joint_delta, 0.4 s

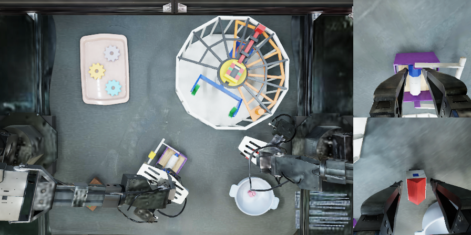R joints 3 -9 54 0 45 125, -22 -249 37, 0 -3 -100, -52 -85 2, 43. L joints -12 27 3 0 60 110, -86 27 35, 1 0 -100, 54 84 1, 21. Camera 113 0 897, -3 -1 -100, 0 -100 1

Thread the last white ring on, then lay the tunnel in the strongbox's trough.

R500500500500500500501 L501502503498501503479
